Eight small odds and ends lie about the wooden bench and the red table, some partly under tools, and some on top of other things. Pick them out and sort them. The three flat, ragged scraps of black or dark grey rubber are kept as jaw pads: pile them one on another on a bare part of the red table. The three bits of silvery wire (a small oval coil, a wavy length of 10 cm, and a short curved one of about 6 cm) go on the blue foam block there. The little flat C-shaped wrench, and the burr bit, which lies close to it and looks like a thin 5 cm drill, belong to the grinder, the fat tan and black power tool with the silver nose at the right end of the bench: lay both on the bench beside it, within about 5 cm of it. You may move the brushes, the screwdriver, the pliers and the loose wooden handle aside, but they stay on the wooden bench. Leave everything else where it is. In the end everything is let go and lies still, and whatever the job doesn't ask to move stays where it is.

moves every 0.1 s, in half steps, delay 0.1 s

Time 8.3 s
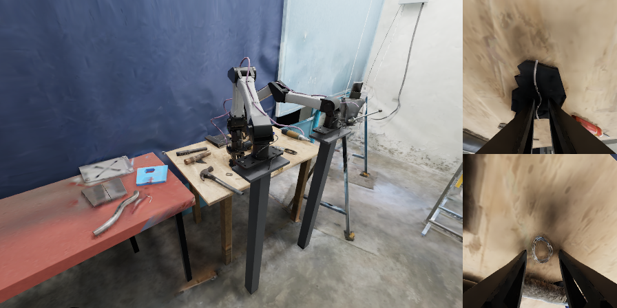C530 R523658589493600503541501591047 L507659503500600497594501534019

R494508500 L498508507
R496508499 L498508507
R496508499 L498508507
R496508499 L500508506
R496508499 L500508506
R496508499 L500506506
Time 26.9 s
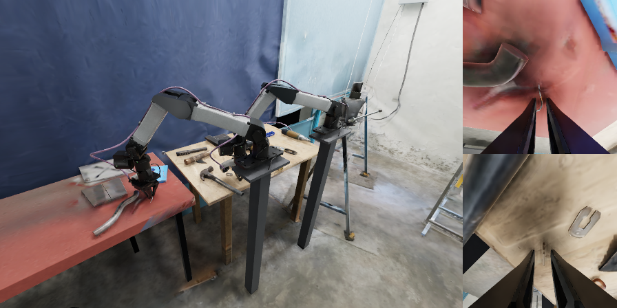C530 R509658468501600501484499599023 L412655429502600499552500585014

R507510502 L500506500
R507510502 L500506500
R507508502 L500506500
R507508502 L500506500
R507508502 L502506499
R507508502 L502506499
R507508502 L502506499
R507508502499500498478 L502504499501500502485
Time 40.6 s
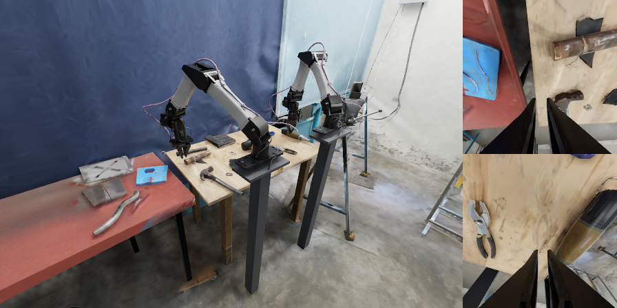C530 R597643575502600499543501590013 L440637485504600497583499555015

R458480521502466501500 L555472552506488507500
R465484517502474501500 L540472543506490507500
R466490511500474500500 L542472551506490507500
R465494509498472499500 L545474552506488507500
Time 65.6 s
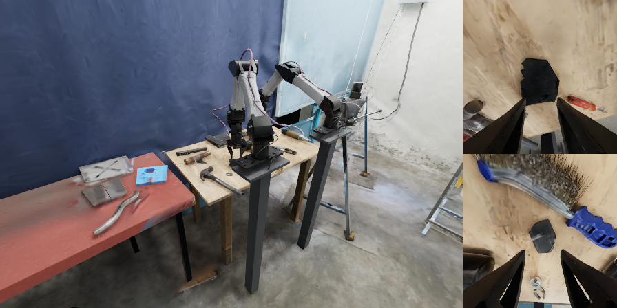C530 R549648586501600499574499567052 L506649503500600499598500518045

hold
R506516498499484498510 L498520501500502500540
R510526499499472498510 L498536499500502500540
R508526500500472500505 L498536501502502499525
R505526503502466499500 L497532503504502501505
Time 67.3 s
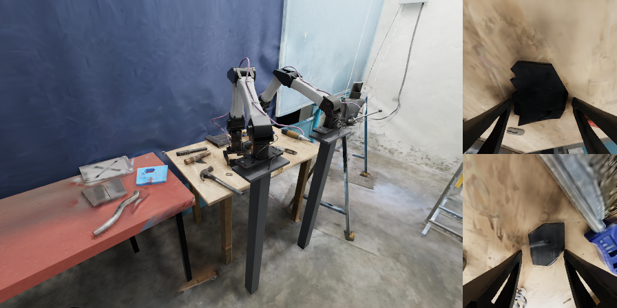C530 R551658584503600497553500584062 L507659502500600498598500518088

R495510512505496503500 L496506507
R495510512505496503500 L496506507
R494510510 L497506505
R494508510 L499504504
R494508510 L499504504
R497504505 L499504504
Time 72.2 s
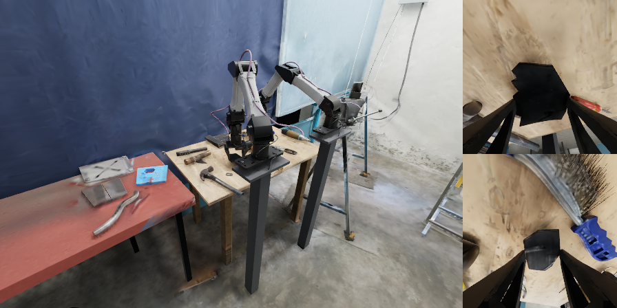C530 R551649584503600499553500585050 L505649501500600498598500518072

R457420437502504501490 L433454449
R450444420 L437484440498500501490
R471474429 L463500446495504497490
R479490429497506497490 L463500452498506499490
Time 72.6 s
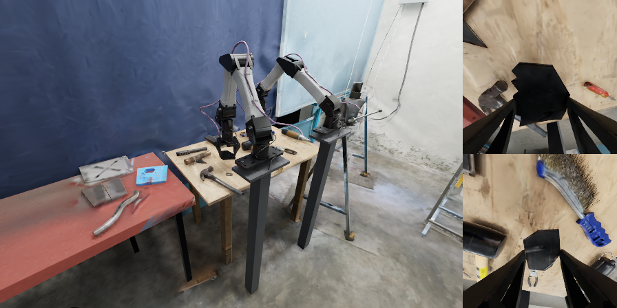C530 R544638576500600501553499585050 L494642492500600499597500525072

R477492429497508497490 L451496461502506501490
R470488423499508498490 L438496454502504501490
R466484443502506501490 L450496466
R461484438503504503490 L450498468502506501490
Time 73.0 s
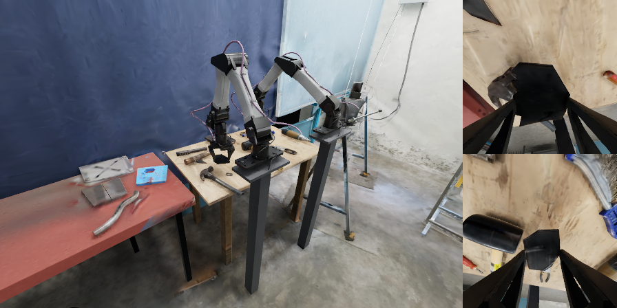C530 R541638565503600498555500583050 L486642484501600498596500528072

R463486437503508503490 L447496464502506501490
R460488428502508501490 L438496454502504501490
R468490442502506501490 L449496462
R465490439502506501490 L451498463
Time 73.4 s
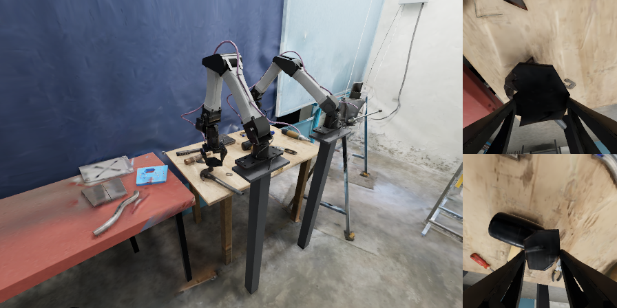C530 R535638555503600499557499582050 L477642476501600498595500530072

R467490436502508501490 L447498462502506501490
R462488427502508501490 L439498456502506501490
R470488440502506501490 L446498467
R469488438 L446498467501506502490
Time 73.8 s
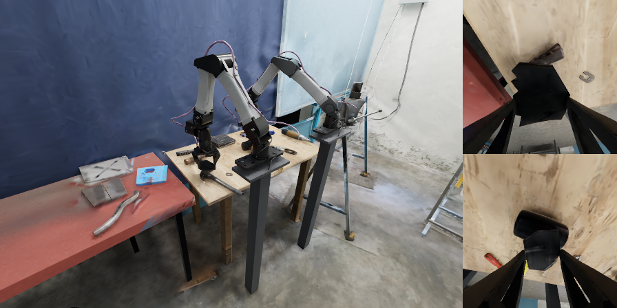C530 R529638545503600499558499581050 L468642468500600499595500533072

R469490438502506501490 L449500462500506500490
R463490429502508501490 L442502451
R468488442502506501490 L453506456499504496490
R463490439502506501490 L458510457497504495490
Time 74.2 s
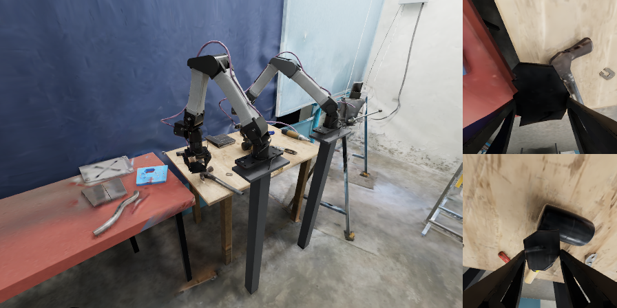C530 R524638534503600499559499580050 L458640461497600501594503535072

R463494439502508501490 L464516456496506491490
R459500430502508499490 L457518445496504491490
R472506441501506498490 L467518453497502490490
R479522437501506496490 L467516453498504492490
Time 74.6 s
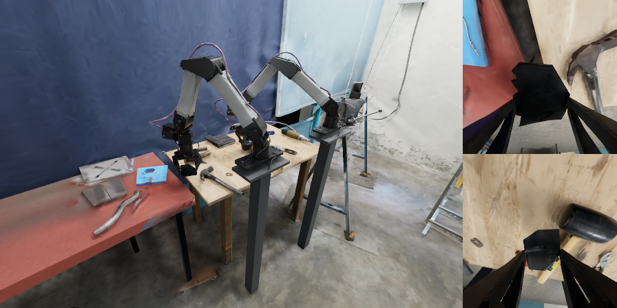C530 R518636526500600500561500579050 L450640455497600501593503536072

R487540435500506492490 L466518455497504490490
R485550427499508490490 L455520448497504490490
R489544441502506491490 L466518457498502492490
R491552449502506493490 L470526456498504492490
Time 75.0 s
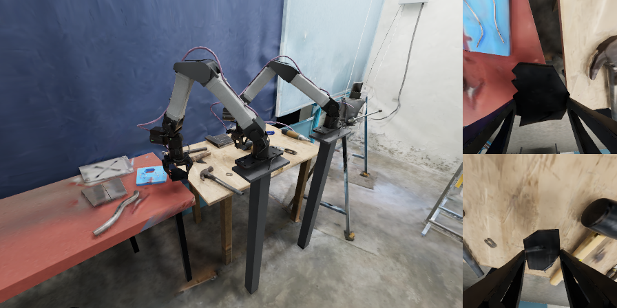C530 R511638515499600499562501578050 L439640446496600500592504539072

R494560460502506493490 L475532461499504490490
R493568465502506493490 L469538461499504490490
R500556475502504493490 L482532472499504490490
R504550482 L495538483499504490490
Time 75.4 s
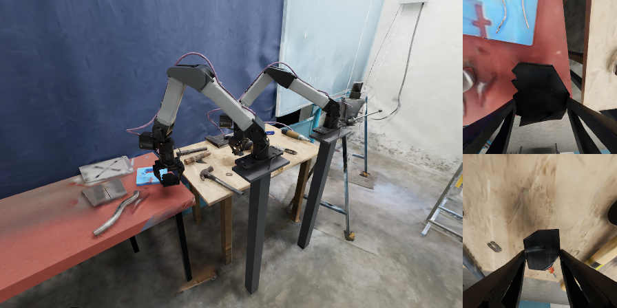C530 R509644509500600499564501577050 L433642440496600500592504540072

R504546491 L504544493499506490490
R500550494 L505550495500504492490
R504552493 L505548495500504492490
R507542494 L501536496500502494490
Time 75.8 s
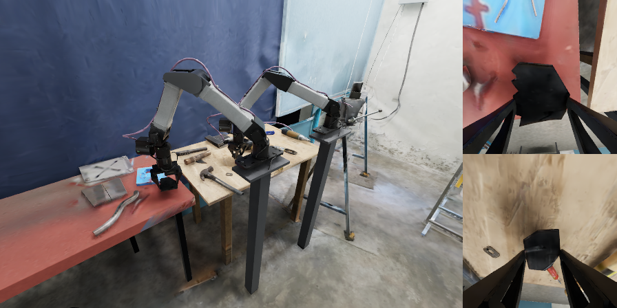C530 R508650507501600499565500576050 L431646437499600499592501540072

R507536494 L498532499
R503532495 L501532502
R503534495 L505538503
R507538494 L505540503
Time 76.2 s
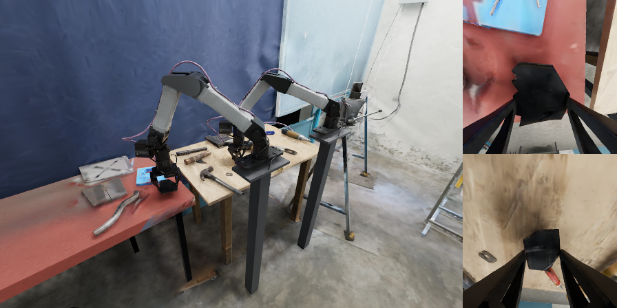C530 R508653507501600499566500576050 L430648436499600499592501540072

R511540495 L505540503
R511536495 L501534504
R509528494 L501528504
R507522494 L501524504
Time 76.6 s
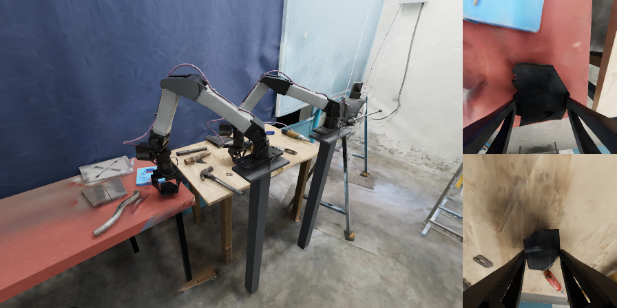C530 R508655507501600499566500575050 L431651436500600499592500540072

R505520495 L501520504
R507520494 L503520503
R509520496 L503520503
R511518495 L505518503
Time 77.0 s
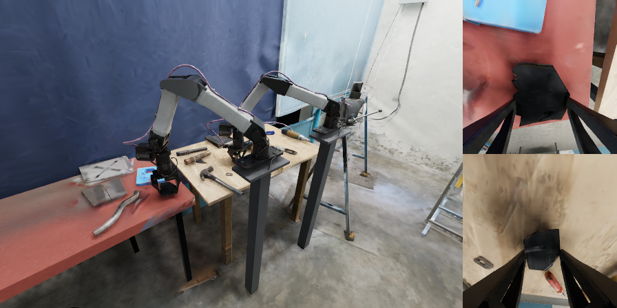C530 R508656506501600499566500576050 L430651436499600499592501540072

R508512500 L505512503
R505506503 L501504504
R500500506
R499498504
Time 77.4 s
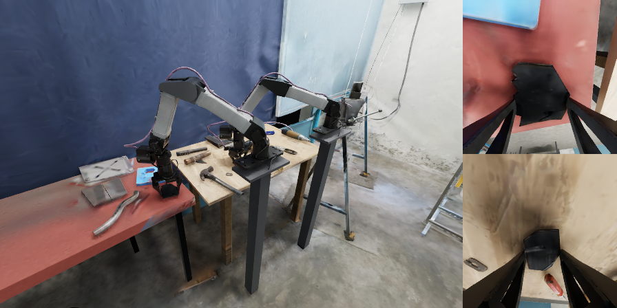C530 R509658505503600499565499576050 L431654436501600499592499539072

hold
hold
hold
hold
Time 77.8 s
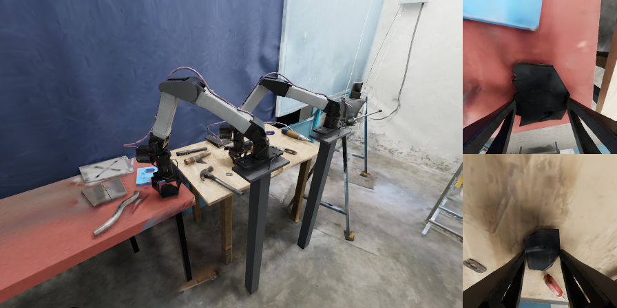C530 R509658506503600500565498576050 L431654436501600499592500539072

R498498501500502500514 L502500499500500500514
R498498501500502500513 L500500500500500500513
R498498501500500500512 L500500500500500500512
R502500501
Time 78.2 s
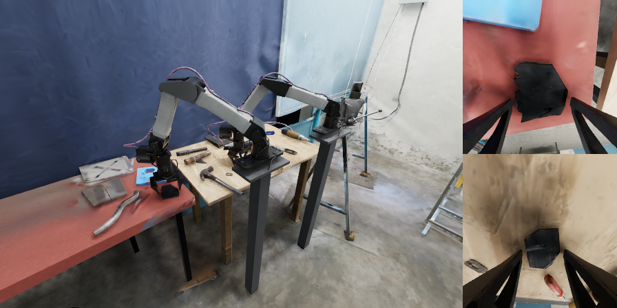C530 R509658506502600500565498576061 L431654436501600499592499539084

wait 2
R504494501 L500496500
R504488501 L502492499
R504472501 L502486499
R504458501 L502482499
R496434486500490500500 L502472499
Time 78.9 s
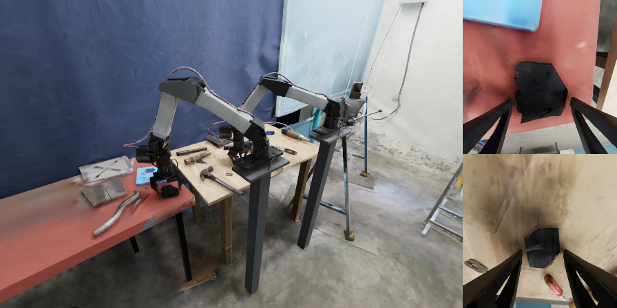C530 R509658506503600500565498576061 L431654436501600499592499539084

R485410473499482502500 L502464501
R465412447499470504500 L501452504
R457428424499462504500 L499442504
R457450422499462504500 L497442505
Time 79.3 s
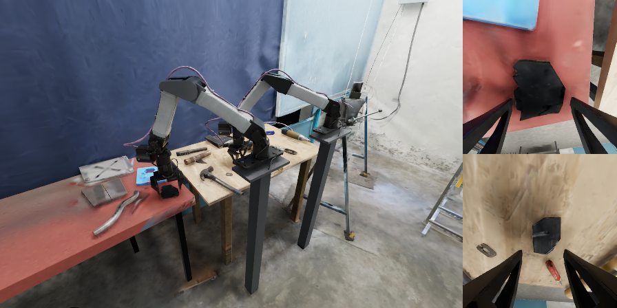C530 R509651503504600500561497579061 L431653436502600499592499539084

R465468420499460502500 L500442508
R477486429499464498500 L505446511
R486502440500466494500 L509448512
R497514447500470492500 L507450513
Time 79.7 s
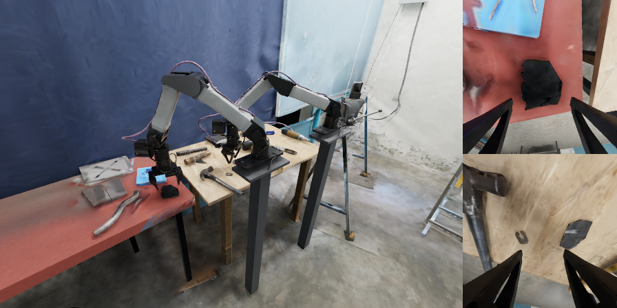C530 R499644489498600500543501590061 L430646437501600499592500538084

R503516458502474491500 L507456513
R505512466500478492500 L507460511
R501510473500482494500 L507464511
R501506481501486496500 L506466507
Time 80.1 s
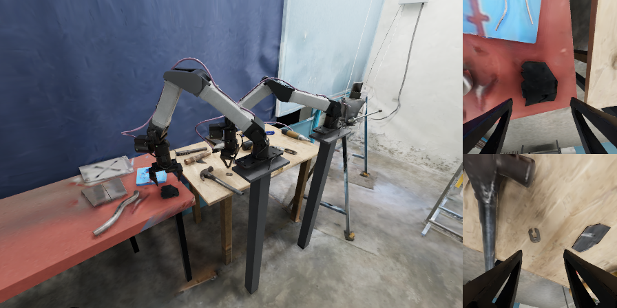C530 R497646482500600500533500594061 L430643439501600499593499537084

R504510484501488496500 L504468507
R507514488501488496500 L504468509
R505518486499488496500 L505468511
R502520485499488496500 L503466512
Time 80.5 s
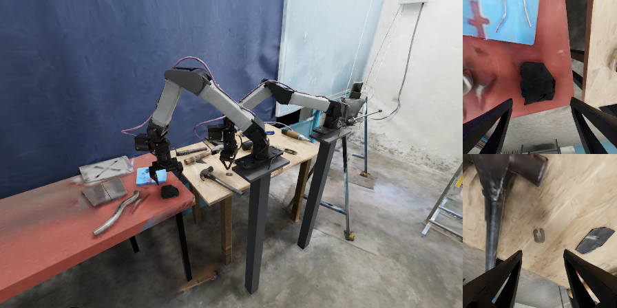C530 R496646479501600501528499596061 L431642439502600499593499538084

R500518484499488496500 L503466512
R503512487499490498500 L502468508
R506508490499492498500 L502472506
R509504494499494496500 L503474503
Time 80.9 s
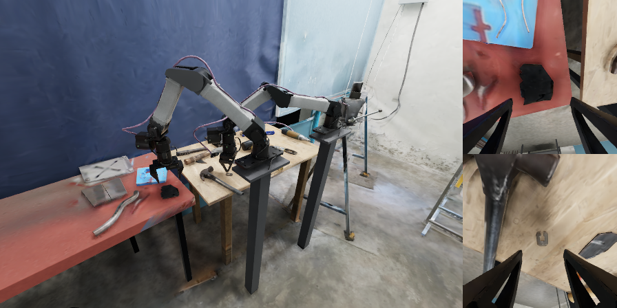C530 R496648478501600501524499597061 L431641441502600499593499537084

R507504496 L501474502
R507504496 L501474502
R505504497 L501474502
R505506495 L501478502
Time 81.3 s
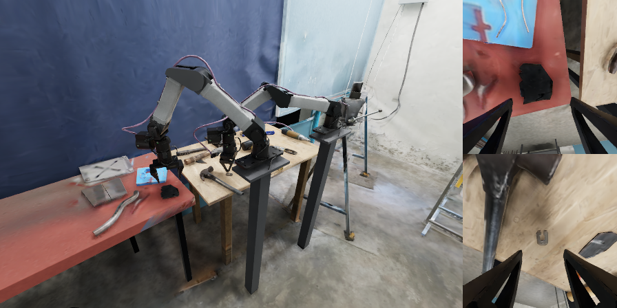C530 R496648478502600501523499597061 L431640441502600499593499538084

R503504495 L501486502
R503502495 L504498501
R501500496 L506504500
L504504499
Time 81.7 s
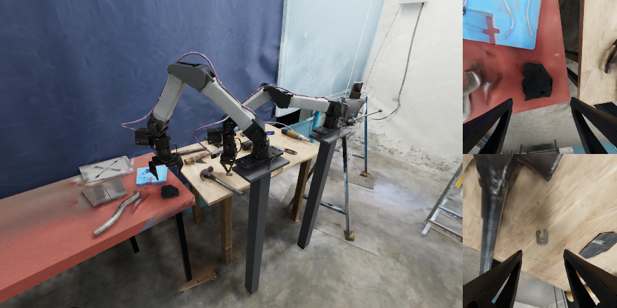C530 R497649478503600501522498598061 L431637441501600499592500539084

hold
hold
hold
R498516501501500502479
R496528501501500502479
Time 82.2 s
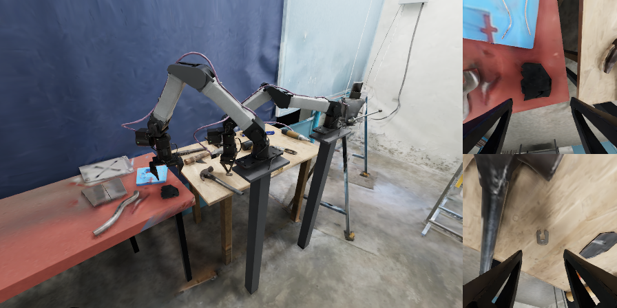C530 R497649477503600501522498598057 L431637441501600499592499539084

R496538501501500502488
R496540501
R494526502
R490518501
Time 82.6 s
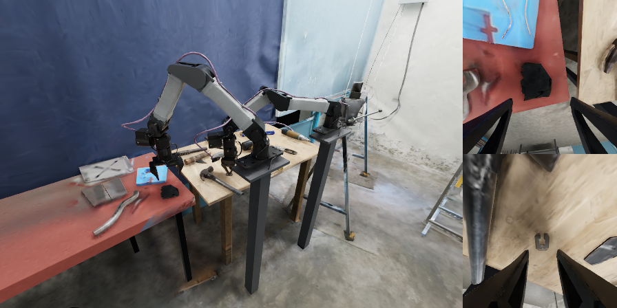C530 R498655478504600501522498598041 L431637441501600499592499539084

R487512499
R487516499
R492520500
R494522500
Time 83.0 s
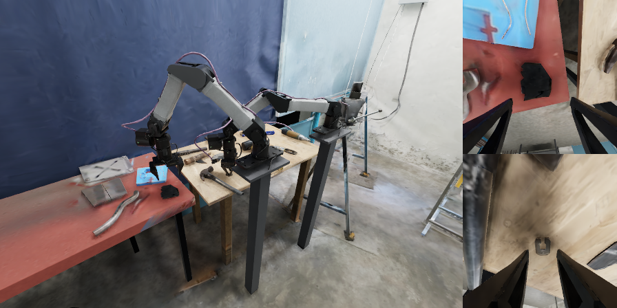C530 R497656478503600501522498598041 L431637441501600499592499539084

R494518500
R492510500
R494508500
R498508501
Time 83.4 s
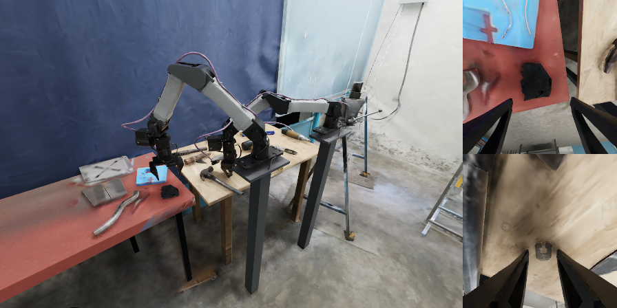C530 R497658477503600501522498598041 L431637441501600499592499539084

R498508501
R498508501
R498508501
R500508500
R500508500
R501508502
R500508500
R500508500
R500508500
R500508500
R500506500500500500460
R500506500500500500460
R505502503501502498479
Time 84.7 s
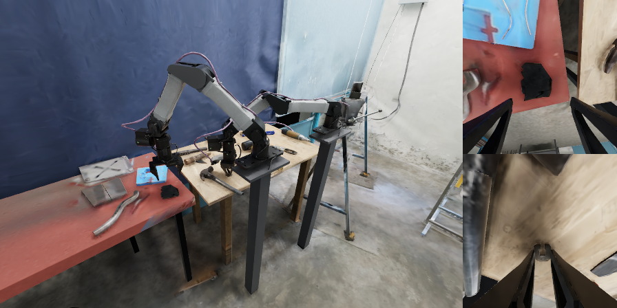C530 R496658477501600501522499598022 L431637441501600499592500539084

R505502503501502498479
R507502502499500498479
R507482502
R507462502
R507448502
R505434503
R505436503
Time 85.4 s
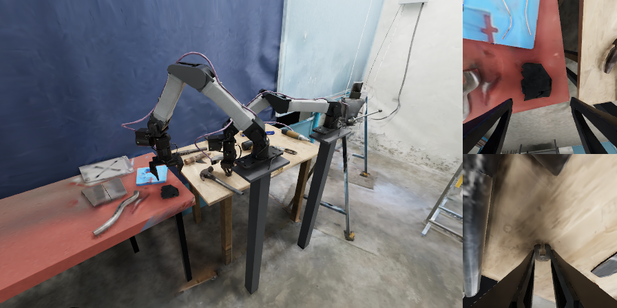C530 R496658477501600501522499598022 L431637441501600499592500539084

R501436502
R494436502
R494436502
R494436502
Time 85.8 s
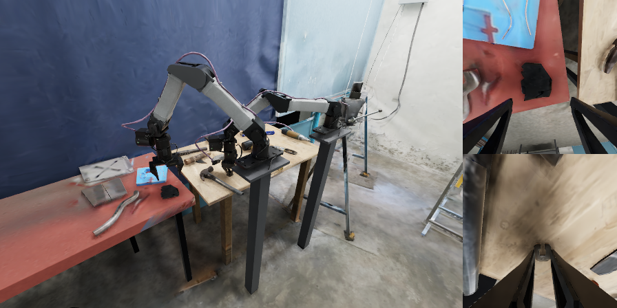C530 R498658478502600501522499598022 L431637441501600499592500539084

R490438501
R484448500
R485466500
R494486502
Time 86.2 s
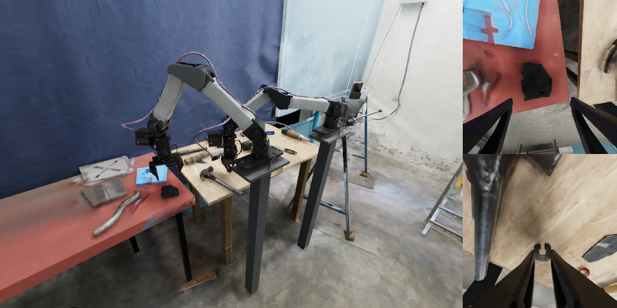C530 R497651477502600501522498598022 L431637441501600499592500539084

hold
R499504502
R498504501
R498504499
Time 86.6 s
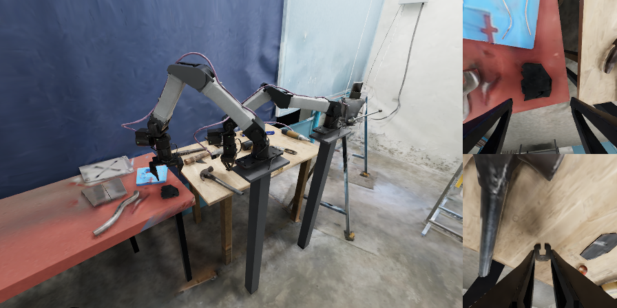C530 R497650477502600501521499598022 L431637441501600499592499539084

R498504499
R498504501
R498504501
hold
R498504499
hold
R507476511500504500490 L504498515500508500467
R518452520500508500490 L508498531500514500467
R528428528500512500490 L511498543500520500483
R530424544501514504490 L515498548500522500500
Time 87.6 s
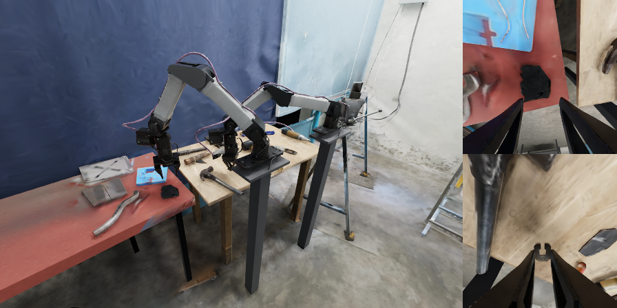C530 R500648478505600501522498598022 L432637443501600499593499536052

R530434558500516508490 L516498545500522500500
R541456570500516506490 L515498542500522500500
R533480555501512504490 L514498529500516500500
R535490553501512504490 L514498529500518500500
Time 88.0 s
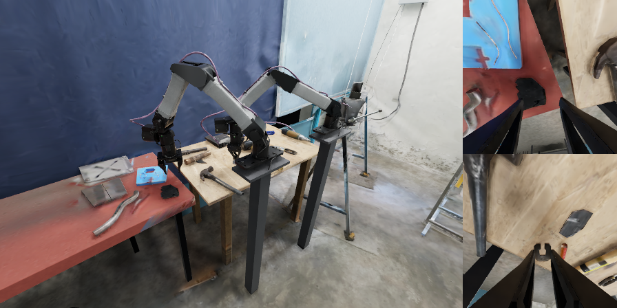C530 R507639487504600501528498596022 L433637451501600499597500526052

R536494552502510506490 L514498531500518500500
R551490561501510504490 L518498539500520500500
R534486551500508506490 L517498533500518500500
R529486556500508508490 L515498533500518500500
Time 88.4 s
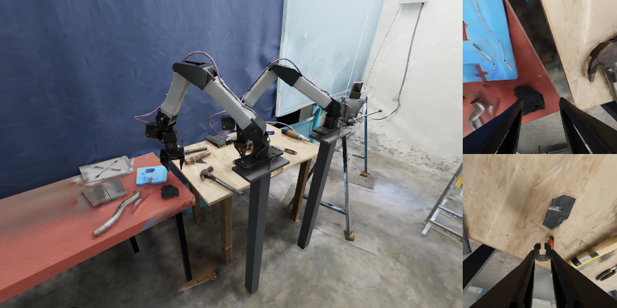C530 R515639495506600501534498594022 L435637457500600499598500517052

R534488559500508508490 L514498531500518500500
R550492564502508506490 L516498537500520500500
R538492552501508504490 L514498531500518500500
R536492552502508506490 L513498534500518500500
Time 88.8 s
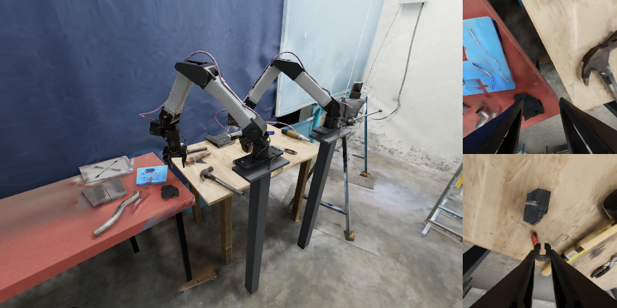C530 R522638505505600500539498592022 L437637462500600499600500509052

R539492556502506506490 L511498534500518500500
R554492563501508504490 L512498538500520500500
R543494553501506504490 L512498532499516498500
R541494555501506504490 L516500531499518498500
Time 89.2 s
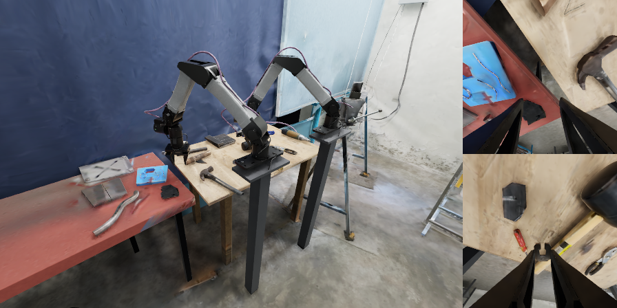C530 R529638512504600500543498590022 L438637467499600500600501501052

R545494554501506504490 L516500531499518496500
R555494562501506504490 L519500534497520497500
R547494552501506502490 L518500530497518497500
R547494554502506501490 L520500530497518497500
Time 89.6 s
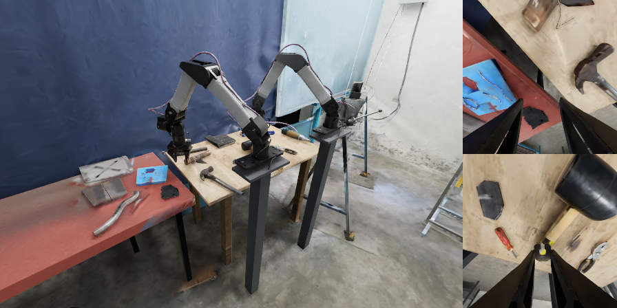C530 R537638523503600500549499587022 L439637474499600500600501491052

R547494554503506503490 L520500528497518497500
R559496559502506501490 L519500532497520497500
R550496549 L517500527497516497500
R549496551501504502490 L520500528497518497500
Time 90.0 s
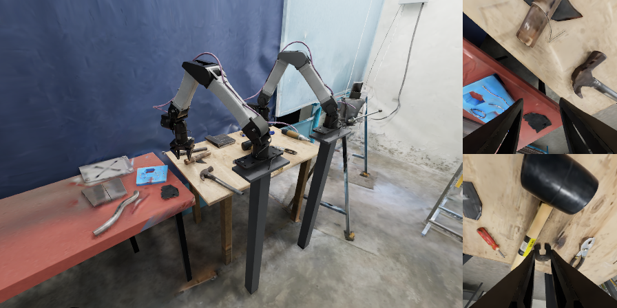C530 R545637532503600499554499584022 L441637480499600500598502483052

R550496551501504502490 L520500528497518497500
R561496559501506502490 L521500532497520497500
R552496548 L519500526497518497500
R552496548502504499490 L519502526497518497500
